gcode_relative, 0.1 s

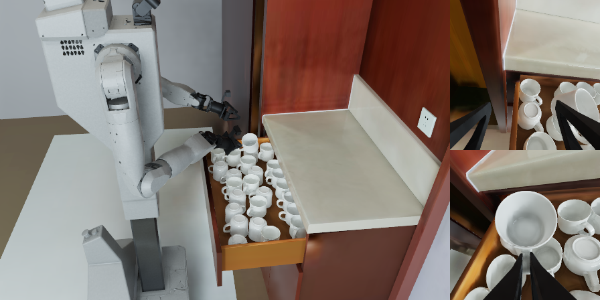R 490 173 176, 79 40 -46, 29 -91 -30, 9. L 497 328 262, 92 -5 -40, 0 -99 14, 80. Base. Camera 198 -1549 1342, 10 82 -56, 99 -13 0

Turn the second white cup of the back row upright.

T1 G91 G1 X3.6 Y1.1 Z-0.8 A-2.4 B-1.3 C-0.3 S0.0
T2 G91 G1 X0.0 Y0.0 Z0.0 A0.0 B0.0 C0.0 S80.9
